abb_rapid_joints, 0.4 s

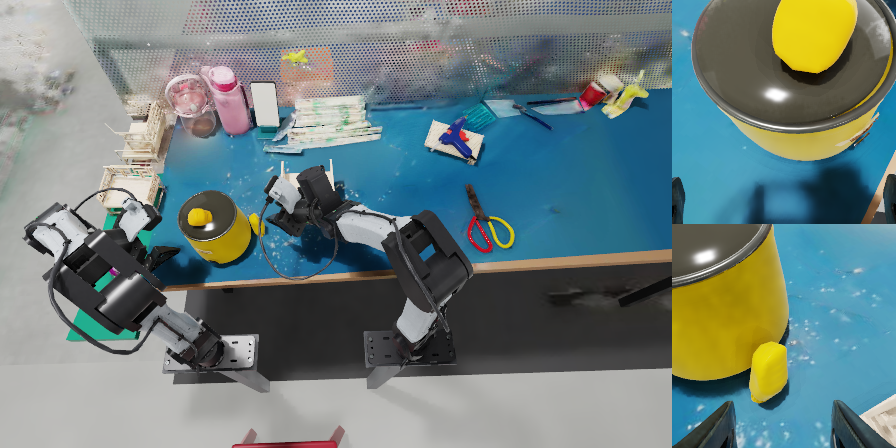R joints 36 96 50 7 -23 -18, 313 84 113, 34 75 -57, 91 -41 1, 48. L joints 51 92 64 -74 47 109, 242 335 138, 47 -57 -67, -79 -62 -3, 98. Camera -161 -34 940, 47 -3 -88, -3 -100 2
T_ROB_R: MoveAbsJ [36.4,95.5,50.2,6.7,-23.5,-18.0], vmax, fine, tool0;
T_ROB_R: g_MoveTo 47.8;
T_ROB_L: MoveAbsJ [50.7,92.5,63.8,-73.9,46.5,109.0], vmax, fine, tool0;
T_ROB_L: g_MoveTo 97.7;

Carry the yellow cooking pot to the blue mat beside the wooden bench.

T_ROB_R: MoveAbsJ [33.2,85.3,48.2,-5.8,-26.8,-20.9], vmax, fine, tool0;
T_ROB_R: g_MoveTo 48.8;
T_ROB_L: MoveAbsJ [51.9,88.6,71.4,-83.9,40.6,105.6], vmax, fine, tool0;
T_ROB_L: g_MoveTo 98.2;
